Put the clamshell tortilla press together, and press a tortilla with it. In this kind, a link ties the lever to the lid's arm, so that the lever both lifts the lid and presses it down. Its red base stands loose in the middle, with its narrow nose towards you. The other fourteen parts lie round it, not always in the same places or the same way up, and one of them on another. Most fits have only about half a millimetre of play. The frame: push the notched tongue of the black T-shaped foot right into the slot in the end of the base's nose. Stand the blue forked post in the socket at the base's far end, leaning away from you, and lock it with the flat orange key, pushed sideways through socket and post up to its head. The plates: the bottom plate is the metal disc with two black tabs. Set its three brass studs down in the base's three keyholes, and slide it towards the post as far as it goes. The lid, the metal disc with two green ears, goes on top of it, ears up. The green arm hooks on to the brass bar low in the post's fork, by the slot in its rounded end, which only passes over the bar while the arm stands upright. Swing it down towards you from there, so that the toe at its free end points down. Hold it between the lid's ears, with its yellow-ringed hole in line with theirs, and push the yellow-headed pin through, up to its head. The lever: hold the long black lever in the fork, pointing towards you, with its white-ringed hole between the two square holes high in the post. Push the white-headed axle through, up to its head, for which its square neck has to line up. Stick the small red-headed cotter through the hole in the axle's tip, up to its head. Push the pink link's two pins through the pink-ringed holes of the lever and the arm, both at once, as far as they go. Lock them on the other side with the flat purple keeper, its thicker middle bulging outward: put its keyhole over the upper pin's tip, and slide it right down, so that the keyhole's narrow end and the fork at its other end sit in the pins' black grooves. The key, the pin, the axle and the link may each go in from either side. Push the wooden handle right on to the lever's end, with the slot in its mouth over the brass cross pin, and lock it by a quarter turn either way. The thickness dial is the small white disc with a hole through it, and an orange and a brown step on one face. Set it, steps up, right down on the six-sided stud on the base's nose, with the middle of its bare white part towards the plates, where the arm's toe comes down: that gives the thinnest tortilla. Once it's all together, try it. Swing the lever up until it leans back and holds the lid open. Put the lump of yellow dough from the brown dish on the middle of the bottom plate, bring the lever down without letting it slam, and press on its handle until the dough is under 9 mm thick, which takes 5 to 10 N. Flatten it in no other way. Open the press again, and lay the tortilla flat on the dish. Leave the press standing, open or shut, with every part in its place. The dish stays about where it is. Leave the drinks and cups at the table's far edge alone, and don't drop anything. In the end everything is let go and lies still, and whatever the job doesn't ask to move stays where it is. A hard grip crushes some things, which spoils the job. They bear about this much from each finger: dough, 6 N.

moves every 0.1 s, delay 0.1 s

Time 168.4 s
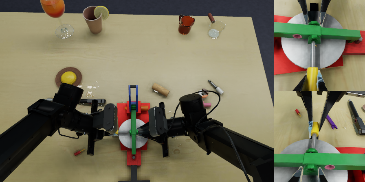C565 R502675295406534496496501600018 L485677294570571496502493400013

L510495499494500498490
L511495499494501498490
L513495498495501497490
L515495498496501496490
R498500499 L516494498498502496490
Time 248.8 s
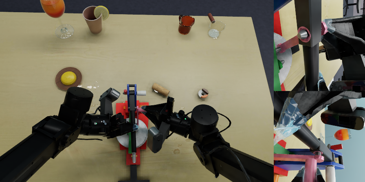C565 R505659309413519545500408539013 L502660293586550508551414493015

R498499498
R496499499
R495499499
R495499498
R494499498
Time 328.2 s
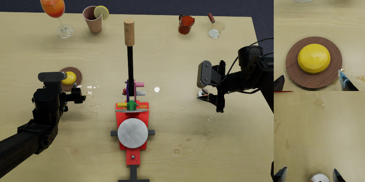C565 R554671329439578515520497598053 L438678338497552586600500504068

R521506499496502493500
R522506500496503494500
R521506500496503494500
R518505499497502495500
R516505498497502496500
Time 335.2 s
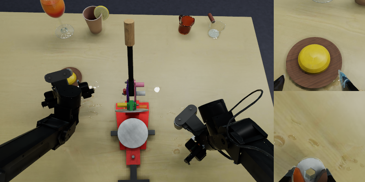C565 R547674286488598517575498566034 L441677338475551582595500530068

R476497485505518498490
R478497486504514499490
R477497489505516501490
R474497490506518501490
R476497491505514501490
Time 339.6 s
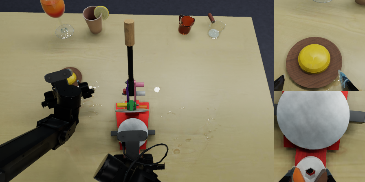C565 R499677277498586551600500503034 L441677338475551582595500530068

R499508499
R499509499
R499507500
R500507500500500499490
R500507500
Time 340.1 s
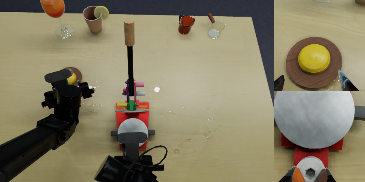C565 R499680276498586551600500504034 L441677338475551582595500530068

R501505500
R501503500
R501502500
hold
R500502500
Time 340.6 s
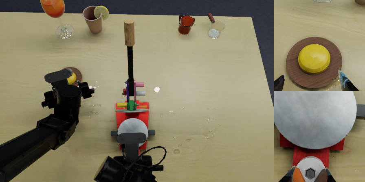C565 R499681276499586551600499504034 L441677338475551582595500530068

R500502499
R500502499
R500502499
R500502499
R500502499
R500501500 L497507511
R499499500501500500490 L494513522
R500500500501500500514 L493515525
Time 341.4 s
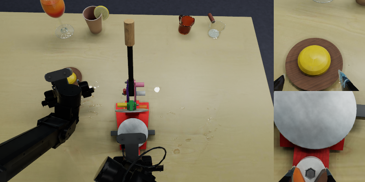C565 R499681276499586552600499504034 L440679340474551582595500531068

R500499501500500500514 L495512522
R500499501500500500512 L499508519
L499507517
R498499498 L501504511
R498499498 L502501505
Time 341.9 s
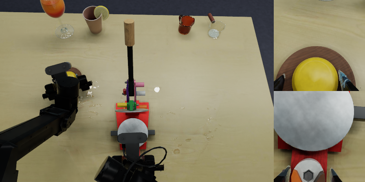C565 R500681277500585553600499503046 L437684348473552581595500531068

R499495495 L502500502
R499490493 L502500502
R499485491 L502500502
R499482491 L502500502
R500484492 L502500501
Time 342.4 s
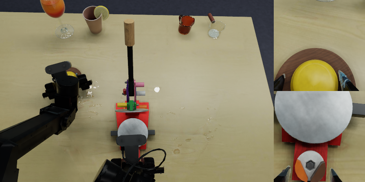C565 R499678274500586552600498504046 L437684349474552582595500531068

R500486493
R500488495
R501489496
R501490497
R501489497
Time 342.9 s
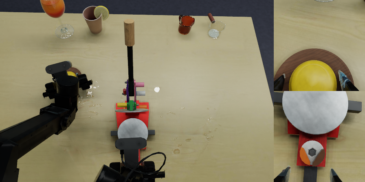C565 R499674271500586551600498504046 L437684349474551582595500530068

R500489497
R501491498
R501493500
R501495501
R501495502
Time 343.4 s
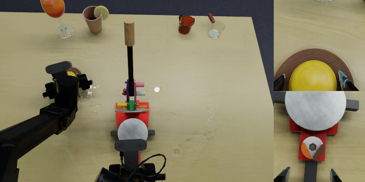C565 R499672270499586551600498504046 L437684349474551582595500530068

R501496502
R501496502
R500497501
R500498501
hold
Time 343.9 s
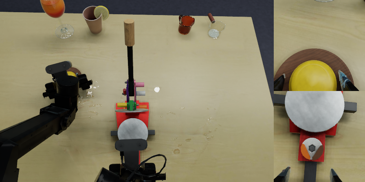C565 R499671270500585552600498503046 L437684349474551582595500530068

L500501500500500501488
L500500500500500501488
L500500500500499500492
hold
hold
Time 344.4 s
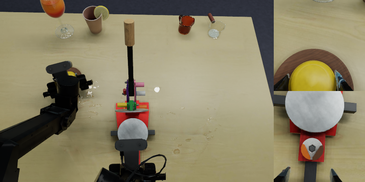C565 R499671270500585552600498503046 L438684349475551582596500530058

hold
hold
hold
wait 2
L500492500
L500483500
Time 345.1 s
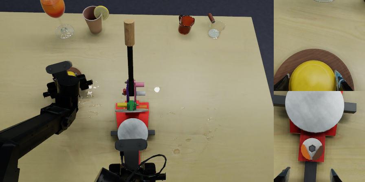C565 R499671270500585552600498503046 L437684349474551582595500530058

L500476499
L500470500
L500480500
L500490500
L500497500
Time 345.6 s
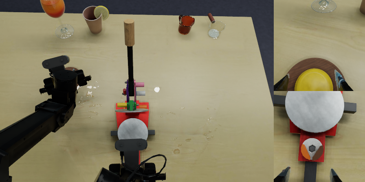C565 R499671270500585552600498503046 L437677349474552581595500531058

L500496500
L500495501
L500496501
L500496501
L500496501
L500497501
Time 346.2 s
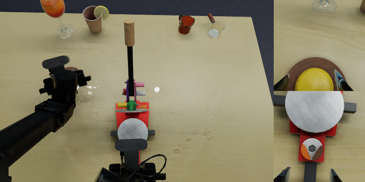C565 R499671270500585552600498503046 L437676349473552581595501531058

hold
hold
hold
R503495504498500503500 L501497490500501500500
R506490508496499506500 L502494480500502500500
R509485513494498510500 L503490471
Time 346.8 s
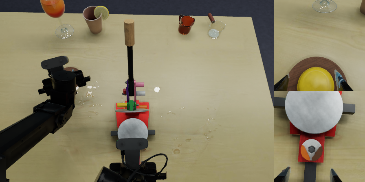C565 R500669271498586552600501502046 L437675347474552581595500530058

R508484513493496512500 L504488467500503500500
R507485512493495512500 L504489467500503500500
R506485513493494512500 L505489466501503500500
R505485513494493513500 L506490464
R505483513495493514500 L506490463501503500500
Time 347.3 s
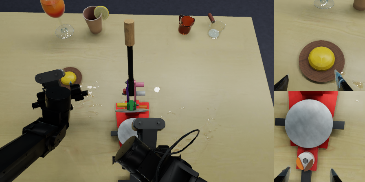C565 R506661279483588543598518504046 L439669332478551583596500526058

R500488508497494510500 L503494477
R500488508497493510500 L504496477
R501485511497492512500 L509496471500502501500
R504479516498493515500 L512493463500503501500
R498485509499494511500 L506497477
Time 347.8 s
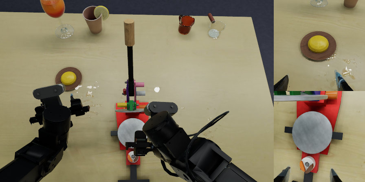C565 R510654286466587537594533508046 L443664318482549585598499521058

R497486508500493511500 L508500478499501501500
R499483511500492513500 L515501473499501501500
R502478517501492515500 L521499468500502500500
R500477517502490515500 L524501472500502500500
R498479515503489515500 L526504475500502501500
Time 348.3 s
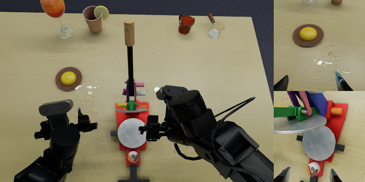C565 R513647292450580534586549513046 L452661306487548587599498516058

R498480515503489515500 L528505476500502501500
R497481515504490515500 L529507480501502501500
R496480515505490514500 L531508485501501501500
R496480515505489514500 L533509488501501501500
R495486509504491510500 L520505493
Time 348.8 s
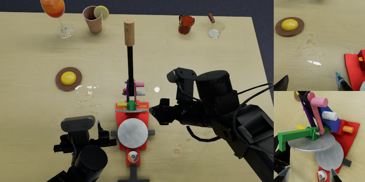C565 R514638301432567530573563524046 L468662298492547588599498510058

R495487509505492510500 L520507495501500501500
R495485511506491511500 L526509496501500501500
R496481515507490514500 L536511494501502501500
R495486509506492510500 L521507497
R494485508506491510500 L521507498502500500500
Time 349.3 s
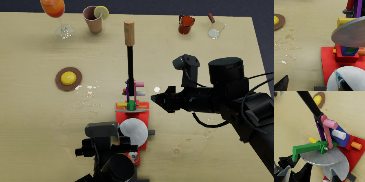C565 R514633307421555528562571534046 L482665295496546589600497506058

R493483511508490511500 L526509499503500500500
R495481514509489512500 L535511498502502500500
R494479517512488513500 L531514499502501501500
R492476519514487515500 L527516500502501501500
R491475521517486515500 L515520499
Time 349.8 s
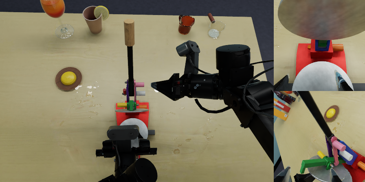C565 R513627314412540525547574548046 L496669296500544590600496502058

R491474520518486514500 L506520499
R490475519519485512500 L500512500
R490476518519485512500 L498507500
R490478518519486511500 L497503500
R490479517519486510500 L497504499
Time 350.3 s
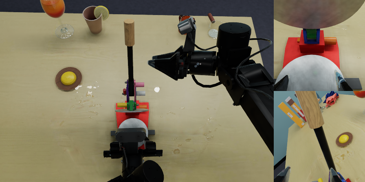C565 R509617326403517516524565572046 L500674296501543590600496501058

R493485509513490506500 L497504499
R494488506512491505500 L497504499
R494488507512491504500 L497503499
R493489509513490504500 L498502499
R495494503508492503500
